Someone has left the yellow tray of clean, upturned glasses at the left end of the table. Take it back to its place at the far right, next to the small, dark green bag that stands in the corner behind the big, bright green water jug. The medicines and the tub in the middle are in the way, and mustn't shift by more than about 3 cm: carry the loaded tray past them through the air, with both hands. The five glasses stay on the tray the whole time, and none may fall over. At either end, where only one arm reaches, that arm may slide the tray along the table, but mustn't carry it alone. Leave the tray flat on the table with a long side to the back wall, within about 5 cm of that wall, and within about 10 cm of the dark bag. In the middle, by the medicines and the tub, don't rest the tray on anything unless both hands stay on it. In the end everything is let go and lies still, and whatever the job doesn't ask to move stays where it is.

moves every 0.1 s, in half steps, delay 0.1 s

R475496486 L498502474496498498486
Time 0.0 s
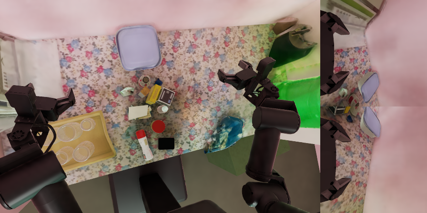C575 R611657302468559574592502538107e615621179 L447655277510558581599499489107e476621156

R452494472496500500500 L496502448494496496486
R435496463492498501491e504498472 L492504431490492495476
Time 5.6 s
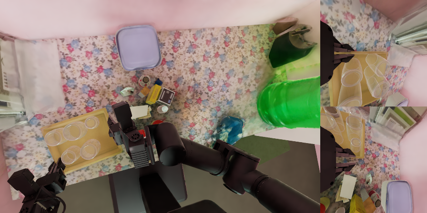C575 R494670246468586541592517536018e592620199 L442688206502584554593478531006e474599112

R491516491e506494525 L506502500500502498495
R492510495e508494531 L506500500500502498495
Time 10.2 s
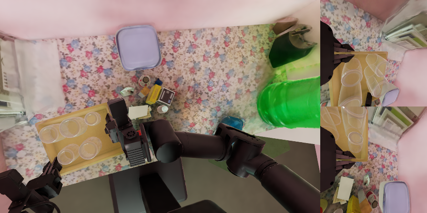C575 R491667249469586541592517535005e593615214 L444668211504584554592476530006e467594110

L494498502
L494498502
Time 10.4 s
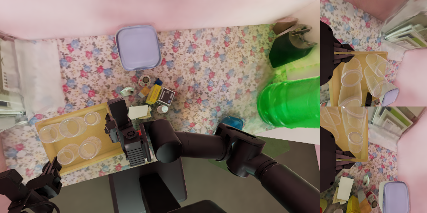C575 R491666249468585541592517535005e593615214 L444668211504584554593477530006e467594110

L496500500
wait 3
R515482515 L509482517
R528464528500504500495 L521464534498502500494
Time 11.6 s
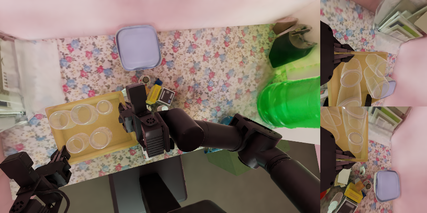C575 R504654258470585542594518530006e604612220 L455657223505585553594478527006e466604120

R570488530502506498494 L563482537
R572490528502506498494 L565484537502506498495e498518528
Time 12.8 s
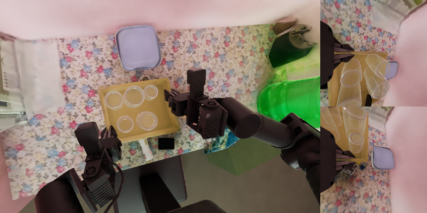C575 R544651270472585545595519524006e640603217 L492653238509585552596478519005e469614135

R579506514500506496494 L570496522500508498495
R579506514500508498494 L572496524500506498495
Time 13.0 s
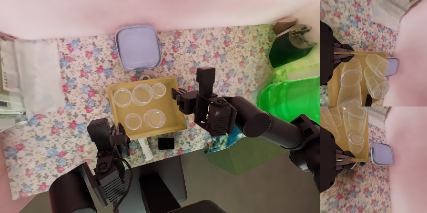C575 R551651271473585545596518522006e645600216 L499653240510585552596478518005e470615138

R581504515500508498494 L574496526502506498495
R581504515500508496494 L574496524502508498495e509514541
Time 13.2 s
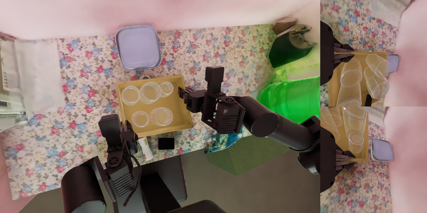C575 R558651272474585546596519521006e650596214 L505653242511585552596478516005e473617142

R579504514500506498494e546466472 L572496524502508498495e500512544
R579504512500506498494e544464472 L572496524502508500495
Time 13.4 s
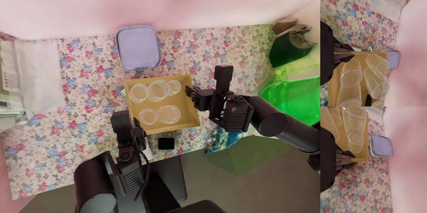C575 R565651274475585546597518519006e655592212 L512654244512585552596478515005e474619145

R581506513500508498494 L572496524500508500495
R581504513500508496494 L572494524500508498495e516512549
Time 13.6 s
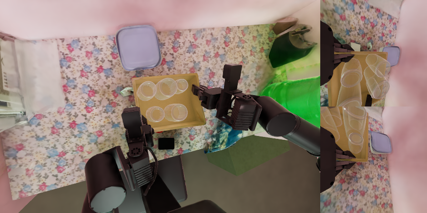C575 R572651275475585546597519517006e659589209 L518654246512585552597478513005e476620149

R581504515500508496494 L574494524500508498495e508508551
R581504513500506498494 L574494524502508498495
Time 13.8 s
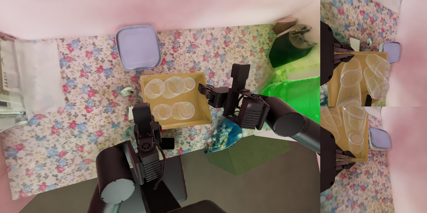C575 R579651276477585547597518515006e663584207 L525654248513585551597478511005e478621154

R581504513500506498494 L574494524502508498495
R581504513500508496494 L574494522502508498495
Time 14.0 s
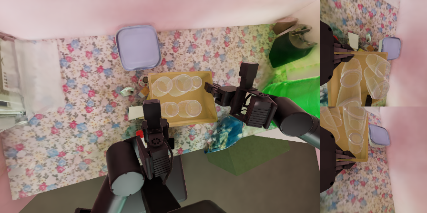C575 R586651277477585548597519514007e667579206 L531654251514585551597478509005e480622158

R581506513500508496494 L574496522502508498495e514502553
R583506511498506496494 L576496522500508498495e507500559
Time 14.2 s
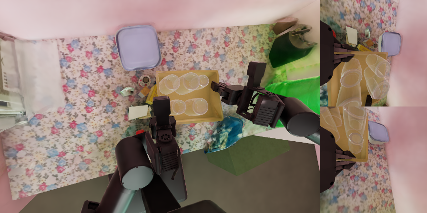C575 R593651278478585548598519512007e670573205 L538654253515585551597478508005e483623162

R581508511498506498494 L574494522500508500495
R581506513500506498494 L574494522502508500495
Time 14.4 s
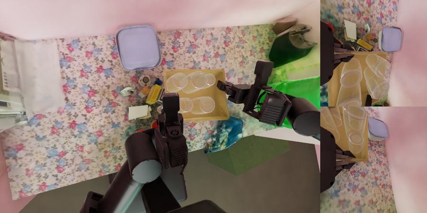C575 R600651279479585548598518510007e672567204 L545654255516585550597478506005e484623167

R581508511500506496494 L575496520502508498495e520496552
R582508509500506496494 L575498518502508498495e514494555
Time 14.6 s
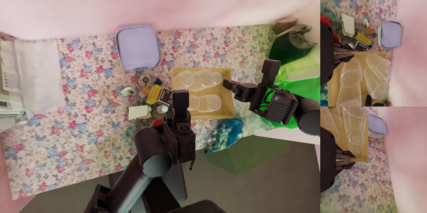C575 R607651280480585549598519508007e674562203 L551654257517585550597478505005e488623171

R582510509500506498494 L575498520502508500495
R584512507498506496494 L577500516500508498495
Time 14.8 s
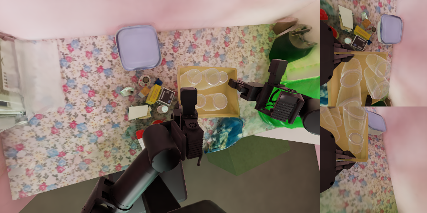C575 R614652282480585549598519507007e675557203 L558655259518585550598478503005e489622176

R580522505498506496494 L573512514500506498495e524490546
R576532504498506498494 L571520512e505486559
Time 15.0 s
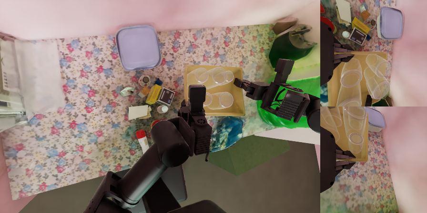C575 R621653282481585549598518505007e675553203 L565656261519585550597478502005e493621180

R560550501 L555538509502506500495
R546562500 L542550507502506500495
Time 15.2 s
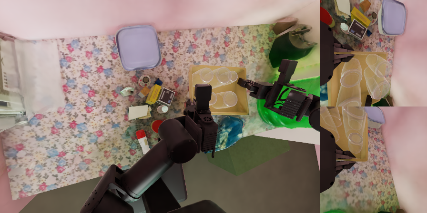C575 R627656283482585549598518504007e675553202 L571659262519585550597477501005e493620184

R528574496 L524562502
R516576495 L514564499
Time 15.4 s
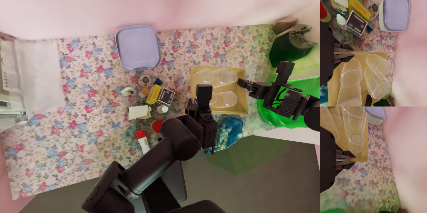C575 R630662284482585549598518504007e675557202 L574665262520585550597477500005e494619186

R510574495 L508564499e491494517
R510568495 L508556497e490494521
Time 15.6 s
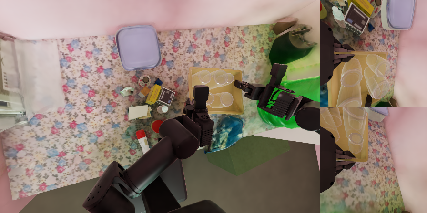C575 R631669283482585549598518504006e674564201 L574672262520585549597477500005e494619187

R508548499e489548487 L506536502
R508538499e489540487 L506528500
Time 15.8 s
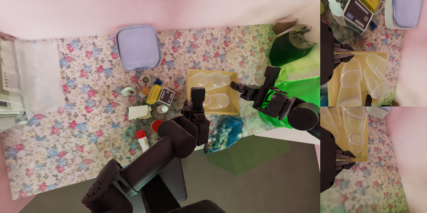C575 R631675283482585549598518504006e672569201 L574678262519585549597477500005e493619189

R510534499 L508526501
R510534495 L508526497
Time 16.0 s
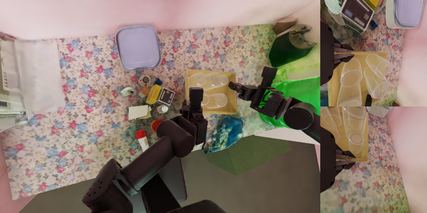C575 R631678284482585549598518504006e671573200 L574681263519585550597478500005e493619189

R510528497 L508520499e495494518
R508522497 L508516499e492492521
